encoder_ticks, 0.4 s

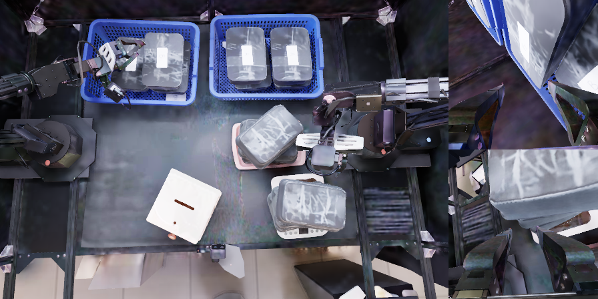R joints -9 -23 47 42 85 -90, -119 -290 163, -69 -15 -71, 19 91 -37, 30. L joints 58 -17 64 -129 28 -108, 256 213 139, 49 -76 -44, 3 52 -85, 59. Camera -208 -14 952, 20 -1 -98, -3 -100 1
1950,1789,2585,2522,3015,1026,30,2707,1855,2781,580,2367,815,59

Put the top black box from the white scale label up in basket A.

1950,1789,2585,2522,3015,1026,30,2745,1790,2762,760,2340,646,60
